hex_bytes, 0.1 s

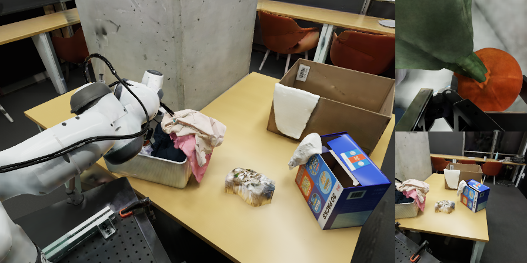R -276 818 987, -30 95 -6, -58 -13 80, 74. Camera 870, 0 62 78, 100 0 0

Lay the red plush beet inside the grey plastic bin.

8037FD808800800800145
